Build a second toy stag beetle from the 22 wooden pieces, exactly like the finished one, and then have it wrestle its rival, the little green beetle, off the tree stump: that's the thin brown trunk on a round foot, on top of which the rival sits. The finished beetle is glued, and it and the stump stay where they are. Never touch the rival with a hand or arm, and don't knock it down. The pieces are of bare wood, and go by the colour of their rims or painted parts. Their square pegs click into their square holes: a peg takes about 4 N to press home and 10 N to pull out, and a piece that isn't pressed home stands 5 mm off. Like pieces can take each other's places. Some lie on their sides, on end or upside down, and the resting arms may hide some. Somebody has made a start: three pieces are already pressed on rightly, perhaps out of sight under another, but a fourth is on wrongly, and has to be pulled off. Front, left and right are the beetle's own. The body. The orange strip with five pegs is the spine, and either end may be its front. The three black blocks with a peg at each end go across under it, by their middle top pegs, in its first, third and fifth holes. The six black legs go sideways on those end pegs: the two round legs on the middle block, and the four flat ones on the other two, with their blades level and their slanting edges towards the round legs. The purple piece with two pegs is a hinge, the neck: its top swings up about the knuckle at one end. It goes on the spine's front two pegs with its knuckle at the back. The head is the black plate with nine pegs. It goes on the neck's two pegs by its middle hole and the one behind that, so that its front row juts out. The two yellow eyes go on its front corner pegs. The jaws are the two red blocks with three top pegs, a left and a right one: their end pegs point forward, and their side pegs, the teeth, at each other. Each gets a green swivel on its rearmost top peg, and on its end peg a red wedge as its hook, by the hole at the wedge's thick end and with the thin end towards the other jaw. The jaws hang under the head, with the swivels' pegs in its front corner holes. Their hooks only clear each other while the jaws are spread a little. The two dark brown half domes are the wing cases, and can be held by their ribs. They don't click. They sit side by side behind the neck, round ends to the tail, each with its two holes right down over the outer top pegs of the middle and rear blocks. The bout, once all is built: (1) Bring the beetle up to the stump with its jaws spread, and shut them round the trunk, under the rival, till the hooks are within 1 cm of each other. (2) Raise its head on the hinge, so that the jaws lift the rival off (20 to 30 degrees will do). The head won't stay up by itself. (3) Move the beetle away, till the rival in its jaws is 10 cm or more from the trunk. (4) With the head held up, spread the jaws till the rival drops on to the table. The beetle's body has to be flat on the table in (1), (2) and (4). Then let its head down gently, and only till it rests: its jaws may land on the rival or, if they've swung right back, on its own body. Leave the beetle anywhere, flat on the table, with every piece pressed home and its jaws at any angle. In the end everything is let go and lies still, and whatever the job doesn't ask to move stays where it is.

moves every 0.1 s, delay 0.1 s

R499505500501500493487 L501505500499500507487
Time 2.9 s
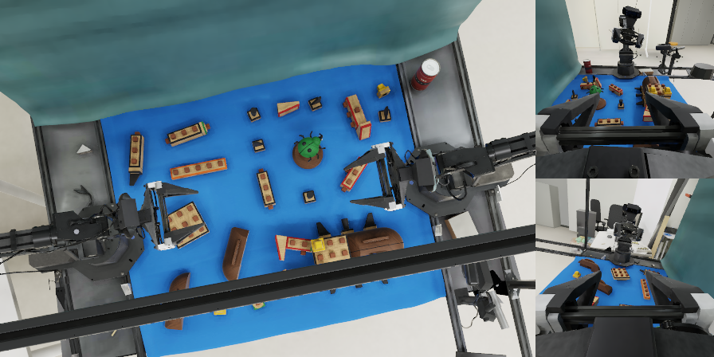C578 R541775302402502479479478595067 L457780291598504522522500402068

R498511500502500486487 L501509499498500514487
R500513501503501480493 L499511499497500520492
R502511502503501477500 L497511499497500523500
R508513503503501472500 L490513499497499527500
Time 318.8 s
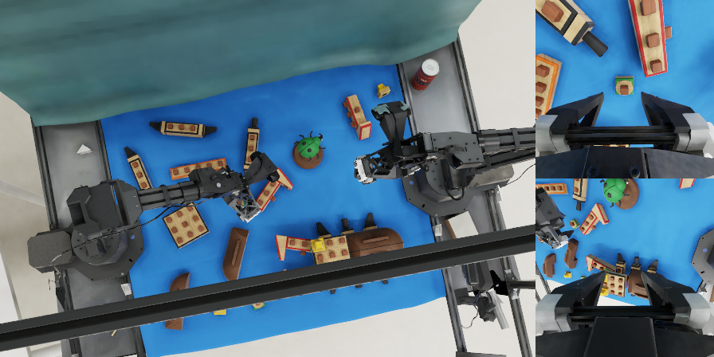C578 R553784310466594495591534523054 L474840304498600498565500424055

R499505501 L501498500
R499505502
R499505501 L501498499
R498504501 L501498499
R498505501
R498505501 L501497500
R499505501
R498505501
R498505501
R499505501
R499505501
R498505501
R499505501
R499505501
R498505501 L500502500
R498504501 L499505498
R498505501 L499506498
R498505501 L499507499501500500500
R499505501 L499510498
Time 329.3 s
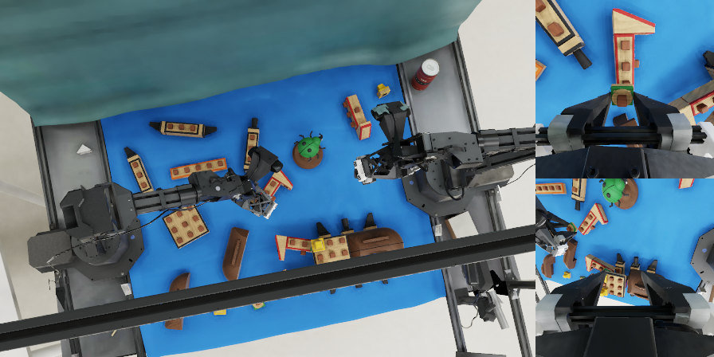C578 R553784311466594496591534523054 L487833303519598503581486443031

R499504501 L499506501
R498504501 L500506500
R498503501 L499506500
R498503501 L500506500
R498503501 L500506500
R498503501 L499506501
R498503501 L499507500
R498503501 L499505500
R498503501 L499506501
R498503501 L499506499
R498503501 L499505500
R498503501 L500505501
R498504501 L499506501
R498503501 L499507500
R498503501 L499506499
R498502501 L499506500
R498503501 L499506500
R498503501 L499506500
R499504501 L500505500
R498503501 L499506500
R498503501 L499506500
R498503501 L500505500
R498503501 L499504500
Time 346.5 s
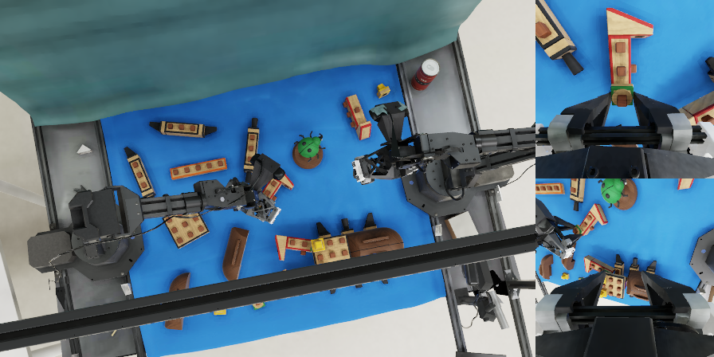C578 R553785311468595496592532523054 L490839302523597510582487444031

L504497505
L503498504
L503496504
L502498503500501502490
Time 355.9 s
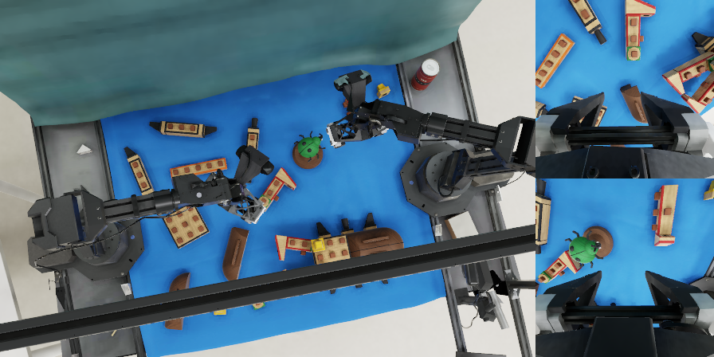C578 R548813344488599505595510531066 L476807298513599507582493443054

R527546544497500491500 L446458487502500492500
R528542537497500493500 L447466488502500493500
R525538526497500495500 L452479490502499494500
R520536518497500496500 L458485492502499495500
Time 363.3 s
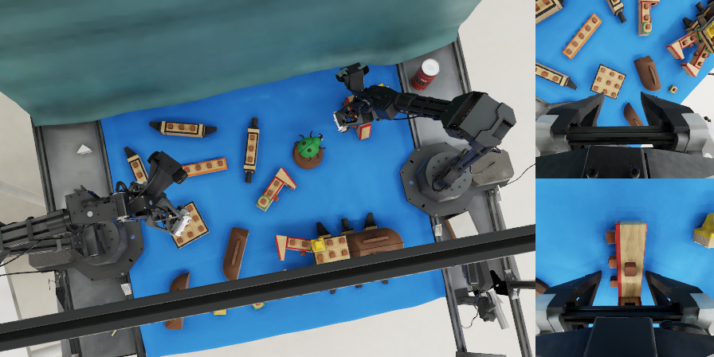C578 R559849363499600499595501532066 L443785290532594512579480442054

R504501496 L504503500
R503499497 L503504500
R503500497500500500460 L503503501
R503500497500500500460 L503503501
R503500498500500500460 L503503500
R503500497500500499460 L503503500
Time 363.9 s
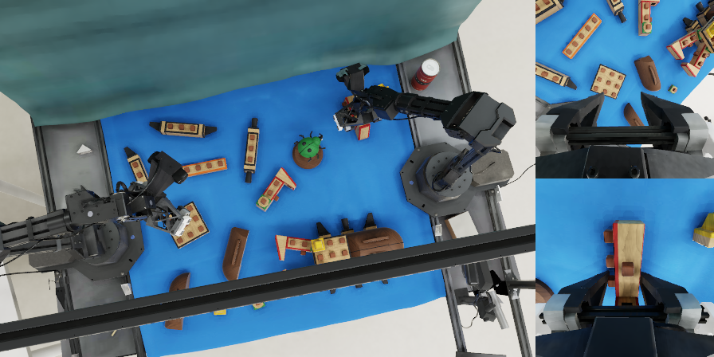C578 R559849363499600499595501532042 L443785290532594512579480442054

R502499498500500500460 L503503500
R503500497499501500460 L503503501
R502499497 L503504500
R503499497 L503503501
R502499498 L503503500
R502500497 L503503500
R502499498 L503504500
R502499498 L503503500
R502499498 L503504500
R502500497 L503504500
R502499498 L503503500
R503500497 L503503500
R502499498 L503504500
R502499497 L503504499
R502499497 L503503500
R503500498 L503504500
R503500497 L503504500
R503500497 L503504500
R502499497 L503503500
R503500497 L504503500
R502499497 L503504500
R503499498 L503503500
R502499498 L503503500
R503499498 L503504500
R502499497 L503503499
R502500497 L503504500
R502499497 L503503500
R502489498 L503503500
R501479499 L503504500
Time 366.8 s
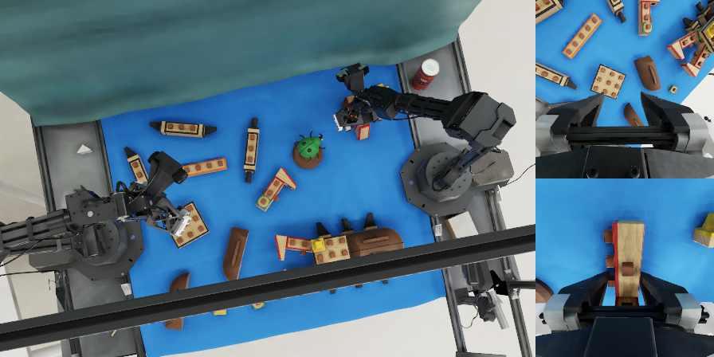C578 R560849362500600499595501532042 L443785290532594512579480442054

R499463500 L503504500
R496450503 L503504500
R494437503502500502490 L503504500
R492427505503500503490 L503504500
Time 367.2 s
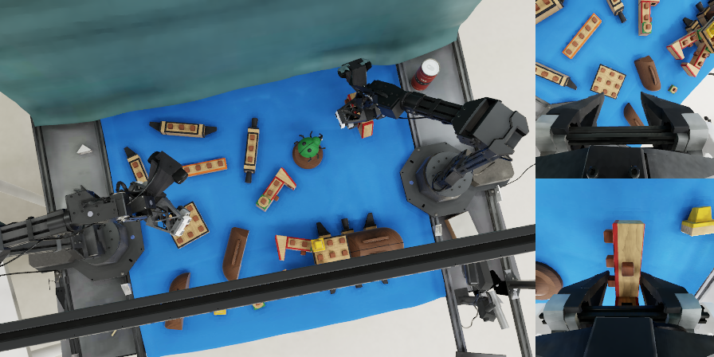C578 R560838361501600497595500533042 L443785290532594512579480442054

R471432501507500508490 L503504500
R451441495510499512490 L503504500
R433452484511497516490 L503504500
R426457478510496519490 L503504500
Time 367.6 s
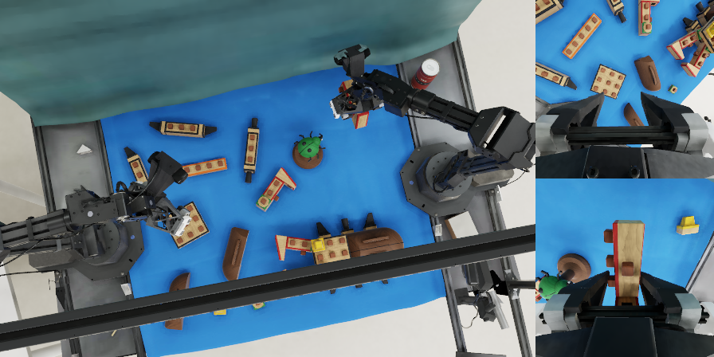C578 R550818361493600504594505532042 L443785290532594512579480442054

R427461472508496521490 L503504501
R429464468506497521490 L503504500
R431466460504497521490 L503503500
R435467457502496521490 L503503500
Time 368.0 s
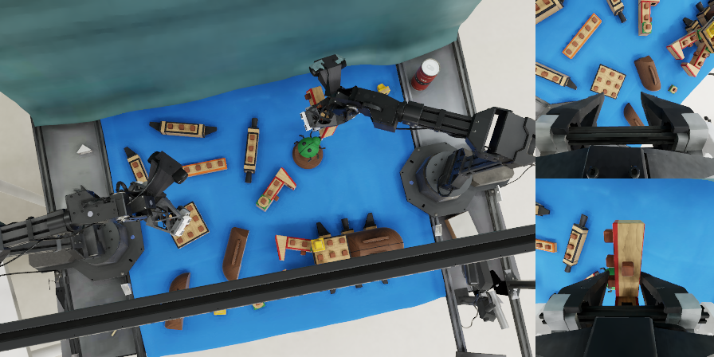C578 R526807351471595512590523537042 L443785290532594512579480442054

R439466451500495521490 L519500506495496496500
R444466448499495520490 L535497512490491490500
R451467448497496519490 L552489526486484482500
R458468449497495518490 L559485535485481479500
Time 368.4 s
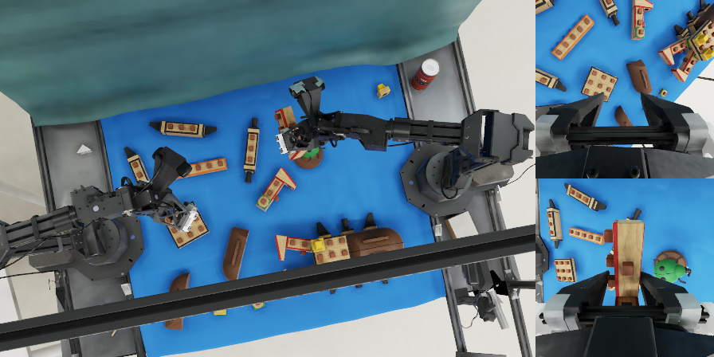C578 R506799333451587509581542541042 L450785292538592507581470450054

R467472455496496515490 L560481548485478476500
R472472461496497514490 L557478556485477475500
R478475466496497512490 L547480560488477477500
R480475469497497511490 L539480560491479479500
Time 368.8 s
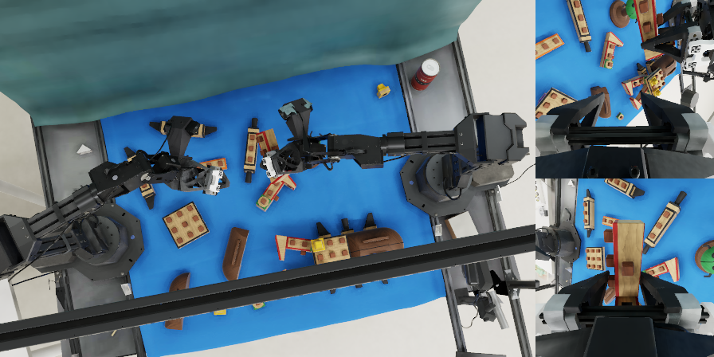C578 R495793318439579502572555542042 L469779308561579505578441480054

R487480480498498508490 L533491549493484484500
R493485491499499505490 L530499539495488488500
R496486497500500504490 L528507524498494493500
R496487501500500504490 L525510514499498496500
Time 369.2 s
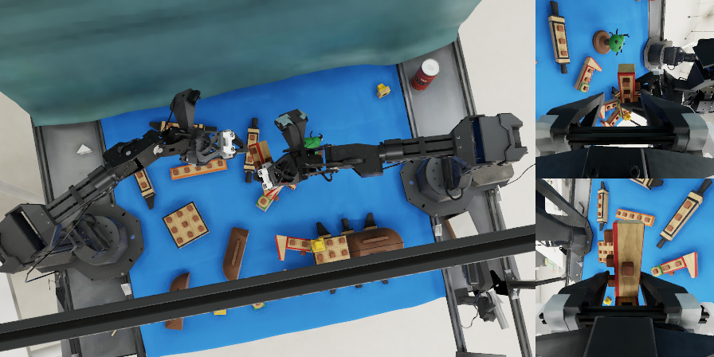C578 R492791311435576499568559543042 L480778323572569512569428499054

R497486500499500504490 L518506507
R497487500499500504490 L511501502
R497487500500500503490 L507497500
R498488500500500503490 L505497500
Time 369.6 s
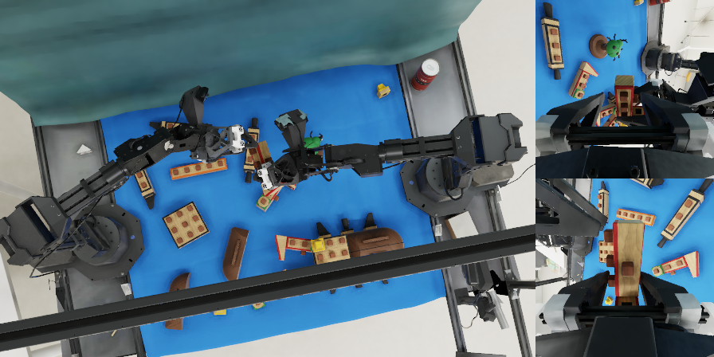C578 R492790311434576499568560542042 L484781326573568512568427502054

R497487501501500504490 L505497501
R498488501501500503490 L504497501
R498487500500500503490 L505497501
R498488500499500503490 L504497501
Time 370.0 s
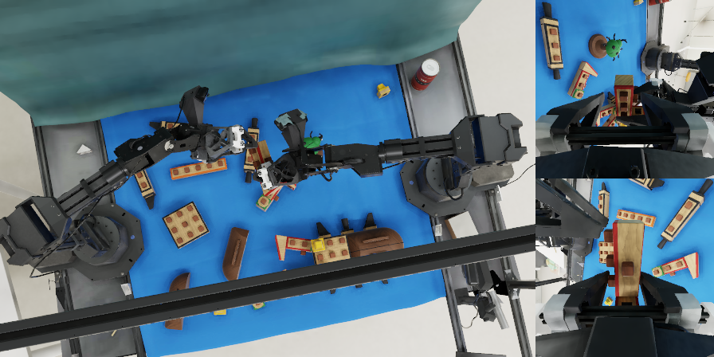C578 R492790311434575499568560542042 L484780326573568512568427502054

R498488500500500503490 L505496501
R498488501500500503490 L505496501
R498487500500500503490 L504496501
R498488500500500503490 L505497500
R498487500500500504490 L504497500
R498488501500500503490 L504496501
R498488501500500503490 L505496501
R498488500500500503490 L504497501
R498488499500500503490 L505496500
R498488500500500503490 L504498500
R498488501500500503490 L504498500
R498488500500500503490 L504496501
R498488500500500503490 L504497501
R498488501500500503490 L505497500
R497487501500500503490 L504496501
R499488500500500503490 L504497500
R498487499500500503490 L504497501
R498487501500500504490 L504498498502501498500
R498487500500500504490 L503499496502501496500
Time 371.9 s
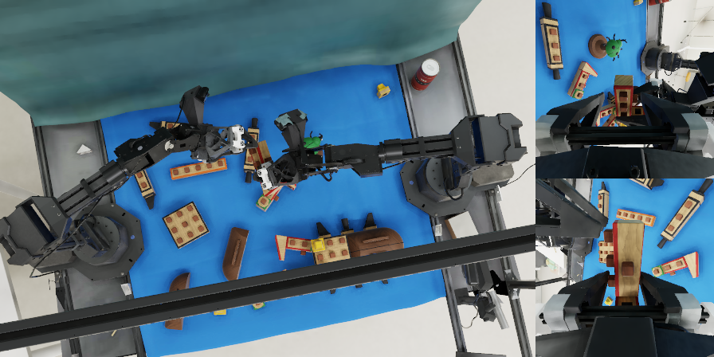C578 R492790311435576499568560542042 L484780326573567512568426501054

R498488499500500503490 L502501494502501496500
R499488501 L503501496501501497500
R498489500 L505502499
R498488500500500503490 L507503500
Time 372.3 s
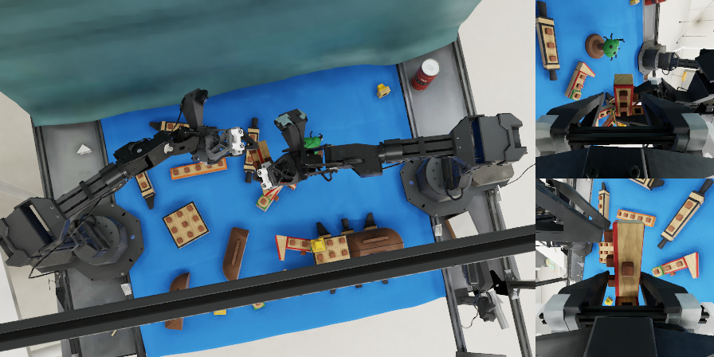C578 R492790311434575499568560542042 L485781325575565513565424501054

R498486500500500504490 L508507501500501501500
R498488500500500503490 L507507500
R498489499 L508505502
R498487500500500503490 L510502502
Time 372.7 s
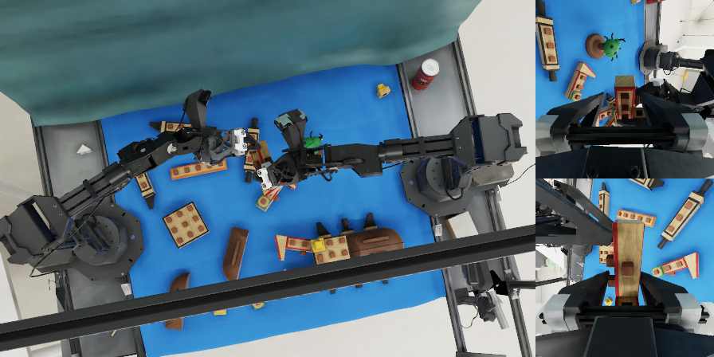C578 R492790311434575499568560542042 L486783325574566512566425500054

R498488500499500503490 L510499501501500498500
R498488501500500503490 L511500501
R499488500500500503490 L511502502
R499489500 L510503501
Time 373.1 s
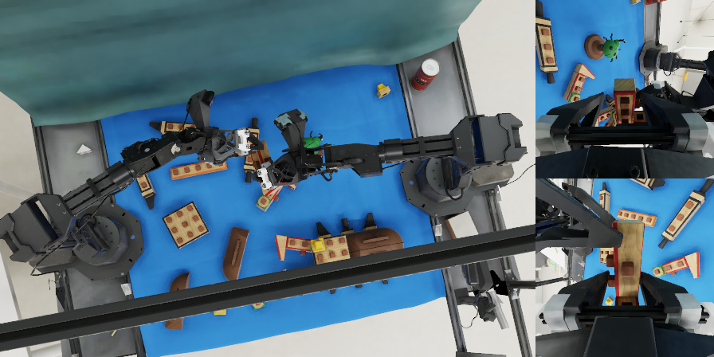C578 R492790311434575499568560542042 L488785325575565513566425501054

R499489500 L510503502
R499488501500500503490 L510501502
R499489500 L510500502
R499490500 L508501501
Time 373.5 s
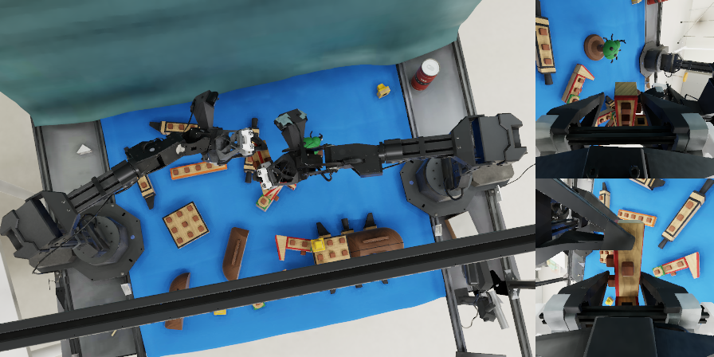C578 R492790311434575499568560542042 L490786326575565513566425501054

R499489501 L509500501
R499489501 L507498500
R499489500 L506496501
R499490501 L505498501
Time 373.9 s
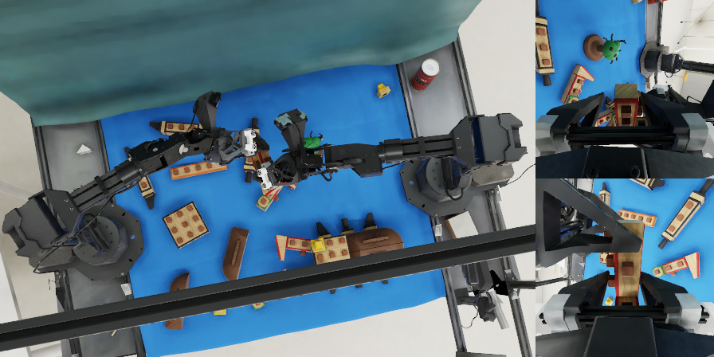C578 R492790311434575499568560542042 L491787326575565513566425501054

R499489500 L505496500
R499490500 L504497501
R499490499 L505497500
R499489500 L504496501
R499491501 L505497500
R499491500 L505496500
R499492500 L505496500
R500493500 L504496501
R500492500 L504497500
R500492499 L504496501
R499490501 L504497500
R500492500 L504497501
R500492500 L505496501
R500492500 L504496501
R500492500 L504498501
R500493500 L505497500
R500492499 L504496501
R500493500 L504497501
R500492500 L504498500
R500493500 L504497499
R500492500 L504497501
R500492500 L504496501
R500493500 L504497501501501499460
R500493500 L505497500501502500460
R501493501 L504497501501501500460
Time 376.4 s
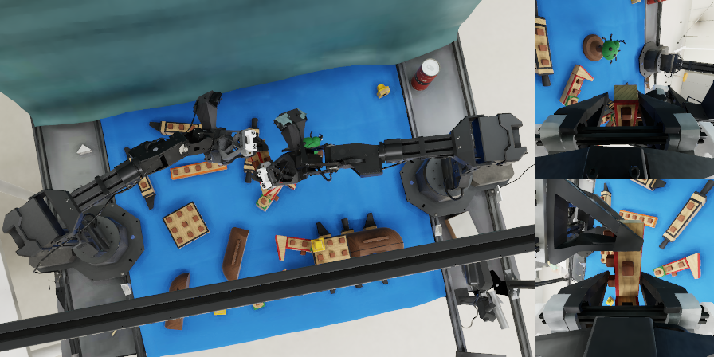C578 R491789311434575499568561542042 L491787326575565513565424501036

R500492500 L503500500501501500470
R500493501 L503500499501501500470
R500492501 L502499500501501500470
R500493501 L502501501
R500492501 L502500501
R500493500 L503499499
R500492500 L503500500
R500493501 L504500499
R501493501 L503499500
R500493500 L503499500
R500493501 L502499501
R501493500 L502500501
R500494501 L503500500
R500494500 L503500499
R500493501 L503500499
R500493501 L502500500
R501494501 L503499500
R500494501 L502499500
R500494501 L502500500
R501493500 L503499500
R500494501 L503500500
R500493500 L503500500
R501493500 L503499500
R500494501 L503500500
R500493500 L503499500
R500493501 L503500500
R501495500 L502501500
R500493501 L503500501
R501497500 L502502500
R500499501500500500490 L501506501500501502490
L502506500
L502505500
R500498500500500500525 L501505501
R500499500500500500525 L501505501
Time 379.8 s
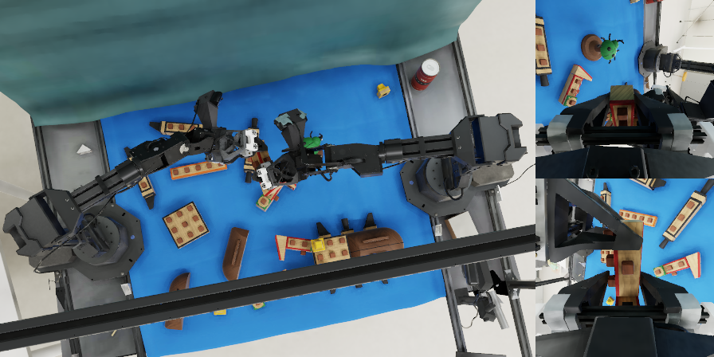C578 R491789311434575499568561542043 L491787326575565512565424501031

R499498501500501500522 L502504501
R500500501501500500505 L502501500
L502501500
L502500500
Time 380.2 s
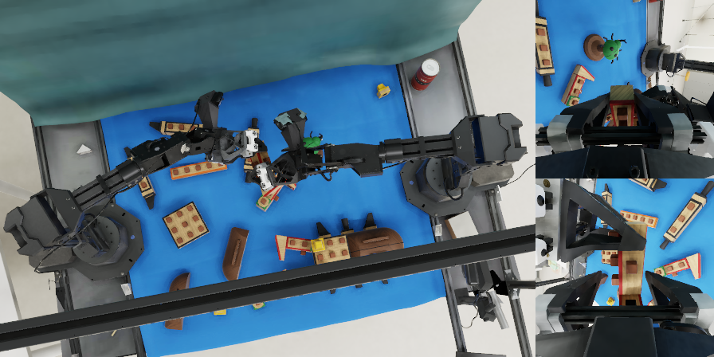C578 R491788311433575499567561542066 L491788326574566512567426500031

L502501500
L502500500
L502500500
L503501500
L502501500
L502500500
hold
L502499500
L502500500
R507490500 L503499500
R514481500 L503500499
R524468500 L502500500
R531460500 L502501500
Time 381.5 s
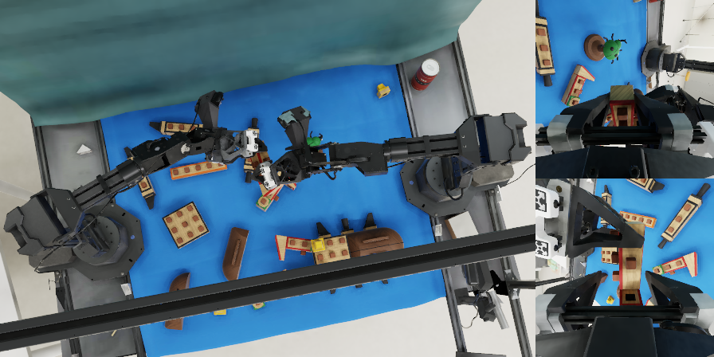C578 R494785312434575500568560542066 L491788326574566512567426500031

R544460500499500499500 L502499500
R554463501499500498500 L502499500
R566488502500500490500 L502507485496502502490
R574513503500500482500 L502515472492503505490
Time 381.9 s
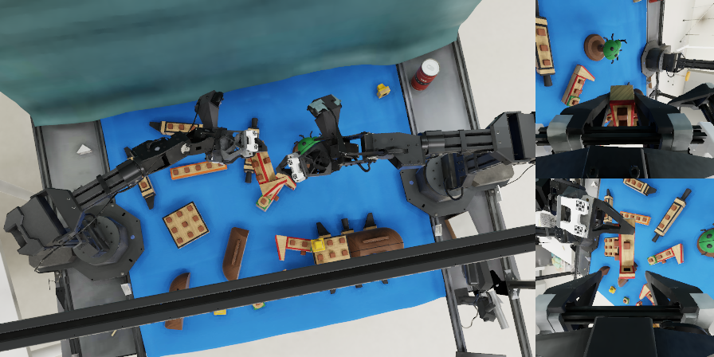C578 R510770313434575500568560541066 L491788326574567512567426501031

R576532503500500477500 L499528453487505509490
R575539503500500475500 L496535442485505512490
R571529502499500477500 L488542438485505515490
R568514503498501480500 L484545435485505516490
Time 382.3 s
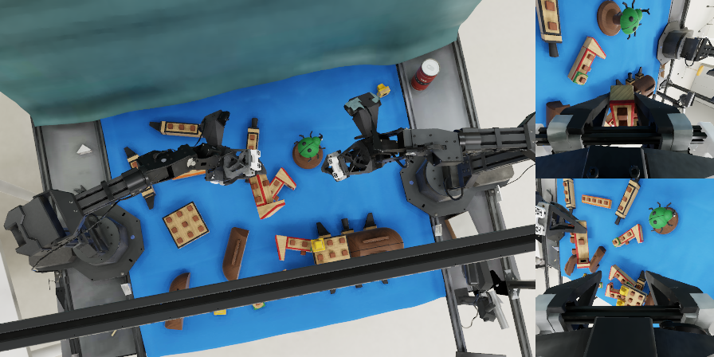C578 R537777314452588500580544541066 L490798311566576498575435509031

R559500502498500485500 L477546434486504518490
R551493502499500488500 L471544435487504519490
R521510499500499492500 L464543438489504520490
R495527498500499495500 L459543440490503522490
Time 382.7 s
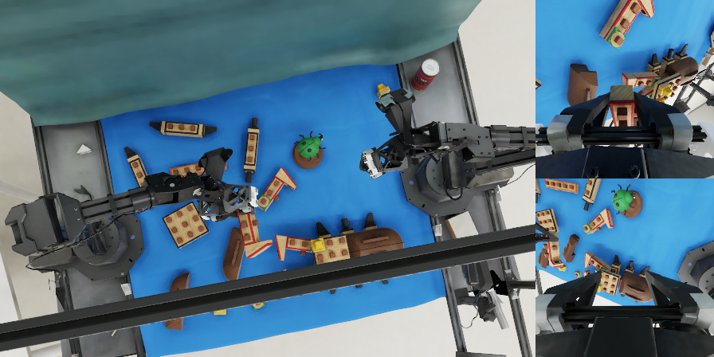C578 R557775315464593499586533539066 L481814288547587482588456516031

R482537498500499496500 L452542446492502523490
R482537498500499495500 L449539449494502523490
R489527498500499495500 L448536457496501522490
R495518498500499495500 L448533463498502521490
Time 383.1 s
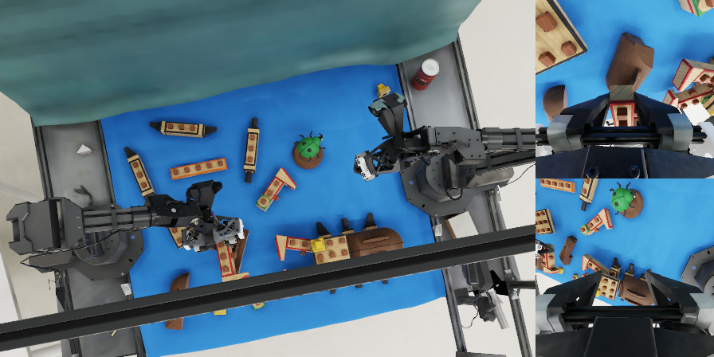C578 R553782315465594499586533539066 L465828270521594473597483518031

R498512498500499496500 L459532475500501516490
R498511498500499496500 L468533483500501512490
R498510498500499496500 L481533491500500507490
R499510499500499496500 L490531496500500504490
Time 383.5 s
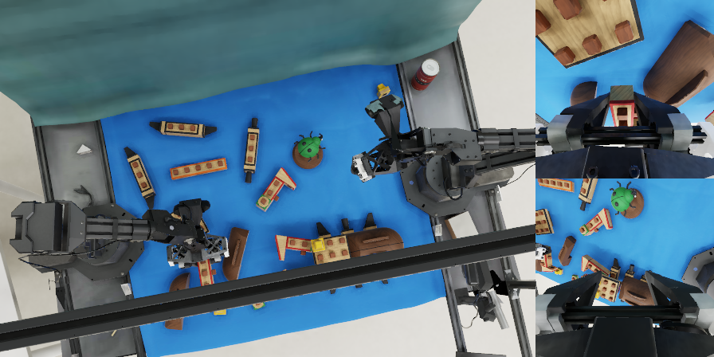C578 R552784315465594498586533539066 L453838261505596472599499516031

R499509498500499496500 L494521498
R499510497500499496500 L495512498
R499510498500499496500 L496506497
R499511499501499495500 L496505498
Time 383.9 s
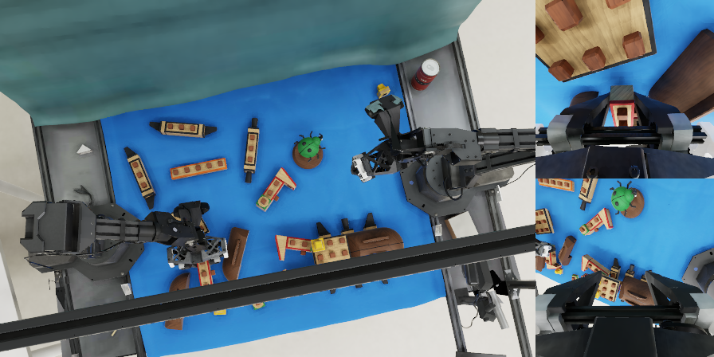C578 R552784314465594498586533539066 L452844261504596473599501517031

R499510499500499496500 L496504498
R499511499500499495500 L496504498
R499510499500500496500 L496504497
R499510499500500496500 L496503498
R499510499500500496500 L496503498
R499510499500499496500 L496504498
R499510500501499495500 L496504498
R499509499500500496500 L496504498
R499510499500499496500 L496503498
R499510499500500496500 L496503498
R499510499500500496500 L496503498
R499509499500499496500 L496504498
R499509500501499496500 L496503498
R499509500500500496500 L496503498
R500509500500500496500 L496503498
R499509499500500496500 L496503498
R499509499500499496500 L496504498
R499510499500499496500 L496503498
R499509499500499496500 L496504498
R500511499500499495500 L496503499
R499510499500500496500 L496503498
R500510499500500496500 L495506498
R500510499500499496500 L494508498500501501490
R499509499500499496500 L494510499
R499509499500500496500 L493510499500502500490
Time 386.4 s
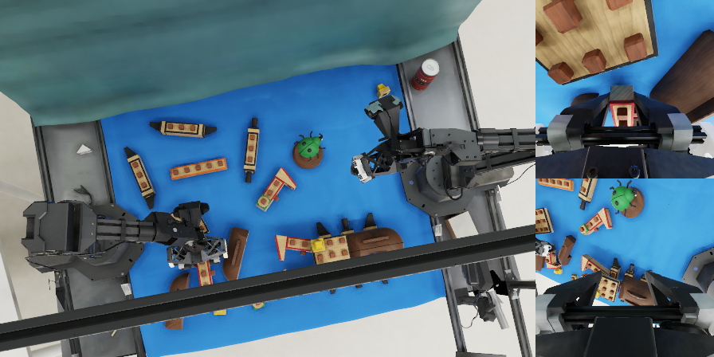C578 R552784314465594498586533539066 L452845261505596473599500517031

R499510499500500495500 L493510498
R499509499500499496500 L495509498
R499509499500499496500 L496509499
R499508499500500496500 L496509498
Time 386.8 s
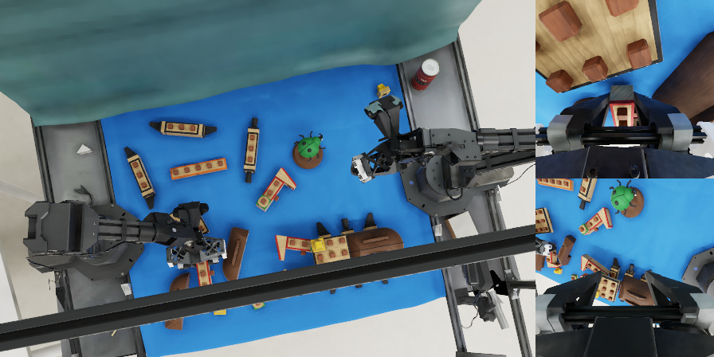C578 R552784314465594498586533539066 L451847261506596473599499516031

R499508499500499496500 L497509498
R499509499500500496500 L496509498
R499509500501500496500 L496509498
R499509500501499496500 L495510498
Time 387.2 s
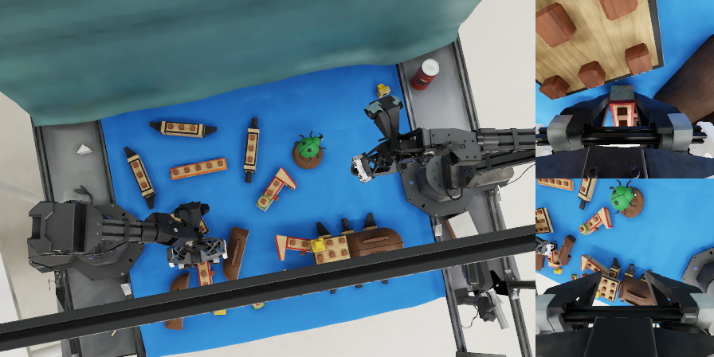C578 R552784314465594498586533539066 L451848261506596473599498516031

R499509500501499496500 L500500500500500500490
R499510499500500496500 L500500500
R499508498500499496500 L500500500
R499509499500499496500
R499509499500500496500 L499501499500500501525
R499509499500500496500 L499501500500500500525
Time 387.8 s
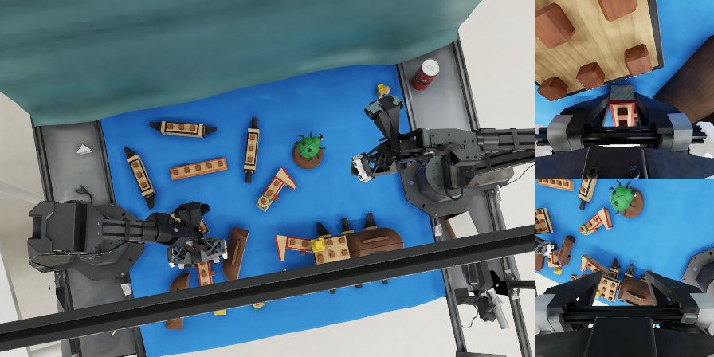C578 R552784314465594498586533539066 L451848261506596473599498516032

R499510499500499496500 L499501499500500500522
R498509500500499496500 L499501499500500501505
R499509499500500496500
R499509499500500496500 L498500499
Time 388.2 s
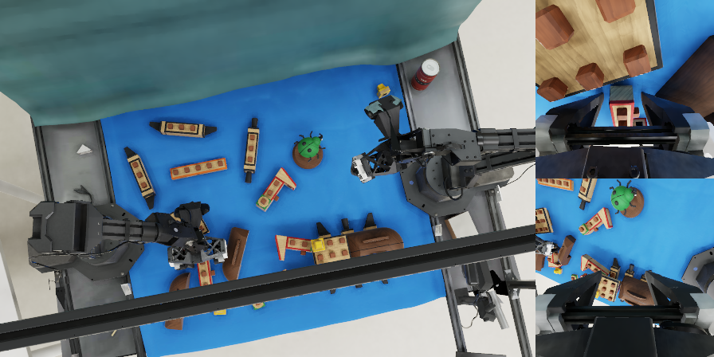C578 R552784314465594498586533539066 L452848262506596473599498516055

R499509499500499496500
R499508500501499496500
R499509500500500496500
R499508499500500496500
R499509499500500496500
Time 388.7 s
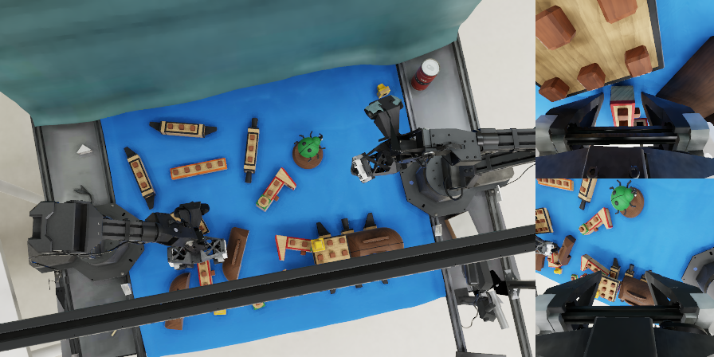C578 R552784314465594498586533539066 L451848262506596473599499515055

R499509500501499496500
R499509500500499496500
R499509500500499496500
R499509499500500496500
R499509500501500496500 L501490502
R499509499500499496500 L500481504
R498509499500499496500 L500467507
R499509499500500496500 L500459511500500499500
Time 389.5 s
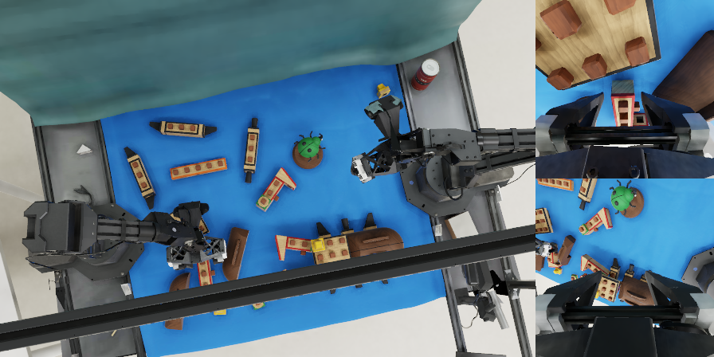C578 R552784314465594498586533539066 L451844262505596473599499515055

R498509500500499496500 L501447509
R499509499500499496500 L503439505500501499500
R499510500500500496500 L516444498503515497500
R499509499500500496500 L529452492507528496500
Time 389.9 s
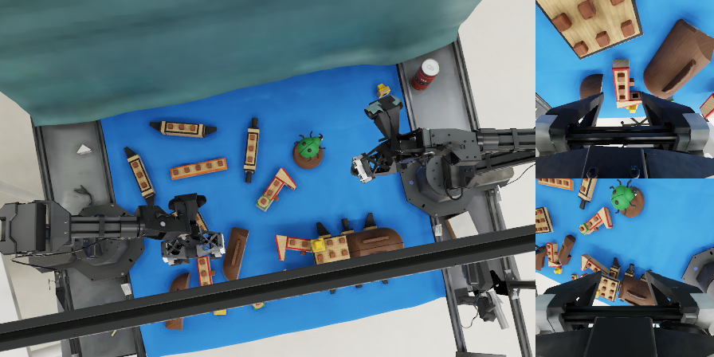C578 R552784314465594498586533539066 L452826264505596473599498513055

R499509500501500496500 L541473484510538496500
R499509500501500496500 L545490477511542496500
R499509500500499496500 L547505471510543496500
R499509499500499496500 L547512469510543496500
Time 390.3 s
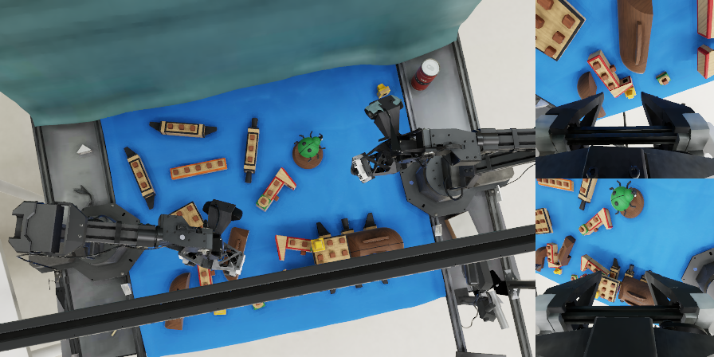C578 R552784314465594499586532539066 L465817258500598482595494469055

R499509499500499496500 L545519465510541497500
R499509499500499496500 L542522464510540497500
R499509500500500496500 L536524463509537497500
R499508499500499496500 L532524465507534497500
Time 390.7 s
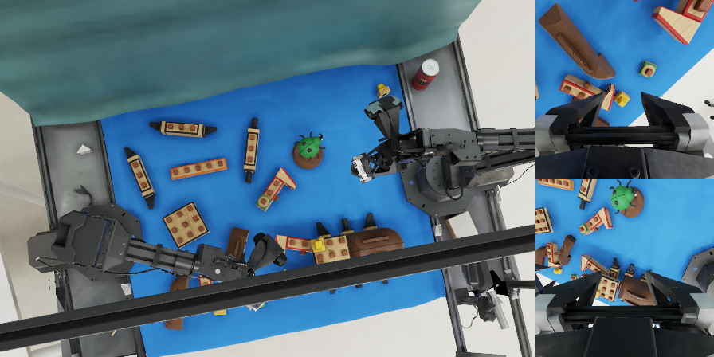C578 R552784314465594498586533539066 L480824246497600493567497426055

R499509499500499496500 L524526472505526497500
R499509499500500496500 L518527480504519497500
R499509499500500496500 L512525489502510497500
R498508500500500496500 L507523496501505498500
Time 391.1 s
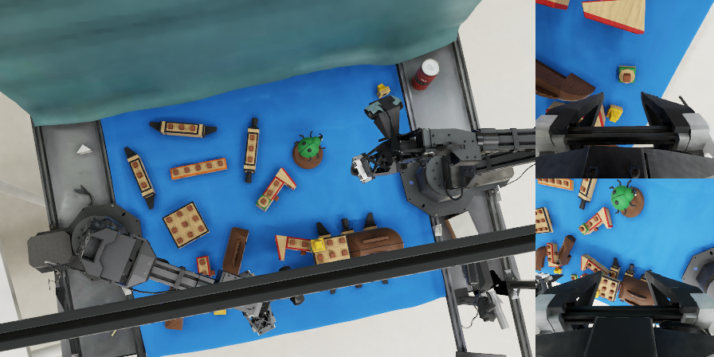C578 R552784314465594498586533539066 L486834237497600500542501409055

R499509500501499496500 L506512500
R499509500500500496500 L503505501
R499508500500499497500
R499508500500500496500
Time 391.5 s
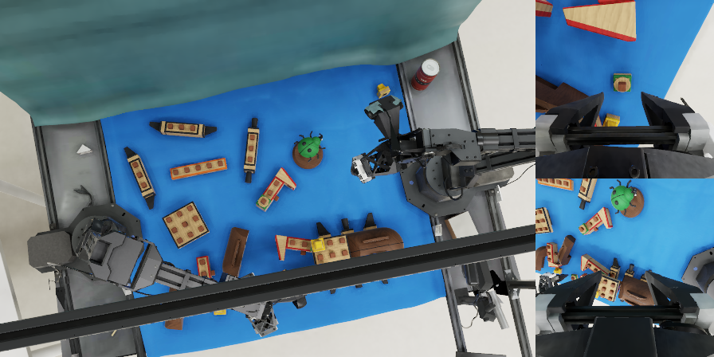C578 R552784314465594498586533539066 L488838236499600500541501409055

R499509500500500496500
R499510500500500496500
R499509500500500496500
R499509499500499496500
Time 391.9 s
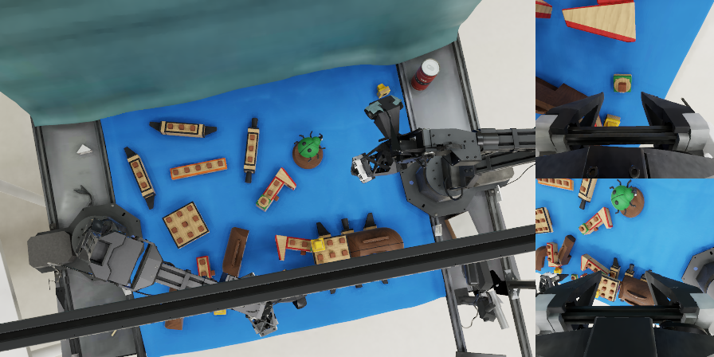C578 R552784314465594498586533539066 L488839236499600500540501408055

R499509500501500496500
R499510499500500496500 L501498500
R499509500500500496500
R499509499500500496500
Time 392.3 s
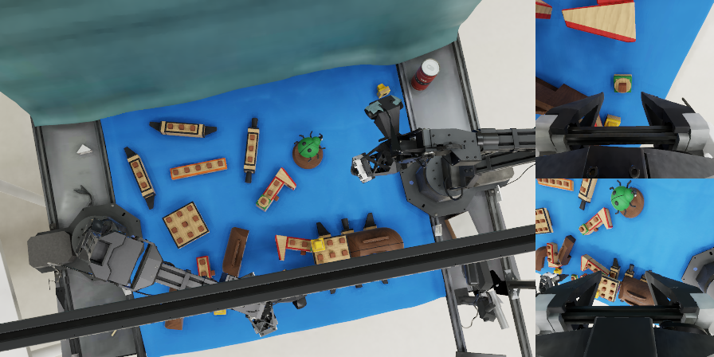C578 R552784314465594498586533539066 L488839236499600501540501408055

R499509499500499496500
R499509500500500496500
R499510499500499496500
R499509500500500496500
R499508499500500496500
R499510499500499496500
R499509499500499496500
R499509500500500496500
R499509499500500496500
R499509499500499496500
R499509500501499496500
R499509500500500496500
R499509500500500496500
R499509499500500496500 L499502498
R499509499500500496500 L498505499499501501500
R500509499500499496500 L498507500
R499509500500499496500 L499509501
R499509500500500496500 L499511502
R499508500500500496500 L499513501
